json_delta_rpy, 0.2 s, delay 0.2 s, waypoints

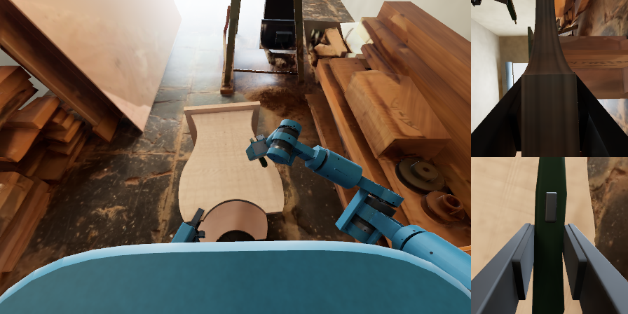R 552 -102 615, 41 15 -90, 36 -93 1, 21. L 355 133 497, 91 -41 -1, 0 2 -100, 23. Base. Camera 65 -1 1263, 59 -1 -81, -2 -100 -1

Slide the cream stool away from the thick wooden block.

{"right": {"position": {"x": -0.2, "y": -5.1, "z": 8.9}, "rotation": {"roll": 0.6, "pitch": -0.4, "yaw": 1.5}, "grip": 0.00}, "left": {"position": {"x": 1.4, "y": 7.2, "z": -0.1}, "rotation": {"roll": -0.9, "pitch": 0.1, "yaw": 0.5}, "grip": 0.23}, "base": {"forward": -0.5, "left": -0.5, "turn_left": 0.0}}
